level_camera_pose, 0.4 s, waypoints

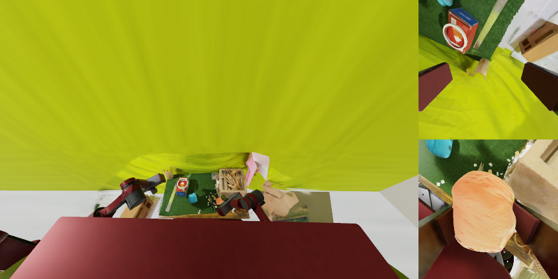R 99 860 283, -27 91 30, 80 4 60, 58. L -328 728 350, 1 91 42, -88 21 -44, 91. Base. Camera 965, 1 68 73, 100 -1 0
R525715321473591530580504560058 L418682337501591542412521456091 B500500500

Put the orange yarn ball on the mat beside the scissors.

R499727332468591526570505571040 L418682337501591542412521457092
